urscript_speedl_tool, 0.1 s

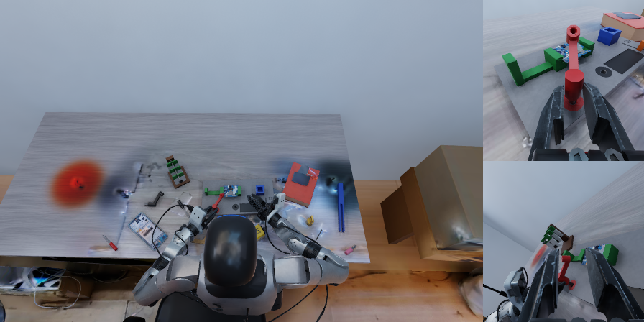R 19 918 374, -67 1 74, 48 77 42, 24. L -127 1003 358, 60 24 76, 79 -2 -62, 16. Camera 1049, -2 87 50, 100 2 0

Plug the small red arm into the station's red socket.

speedl(in_tool([0.000, 0.000, 0.000, 0.00, 0.00, 0.00]), a=5) # right
rq_move(177) # right
speedl(in_tool([-0.019, 0.002, 0.007, 0.00, 0.00, 0.00]), a=5) # left
rq_move(255) # left
